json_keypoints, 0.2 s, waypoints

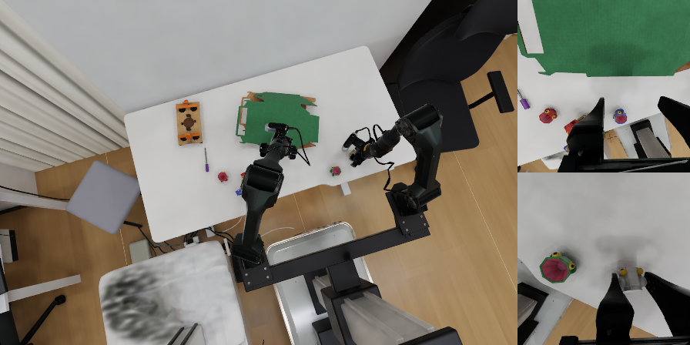R 240 -255 37, 17 5 -98, 58 -81 6, 45. L 323 86 124, 10 -4 -99, -37 -93 0, 86. Camera 42 257 1255, 20 -6 -98, -29 -96 0
{"right": {"points": [219.6, -261.2, 155.2, 221.6, -228.6, 35.1, 259.3, -281.8, 39.1]}, "left": {"points": [311.9, 90.9, 243.8, 303.6, 36.9, 124.4, 343.3, 135.7, 124.4]}}

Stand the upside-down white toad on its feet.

{"right": {"points": [206.4, -285.3, 149.9, 215.5, -237.0, 36.4, 261.7, -274.2, 39.8]}, "left": {"points": [312.3, 90.9, 243.8, 304.3, 37.4, 124.4, 343.9, 135.4, 124.6]}}
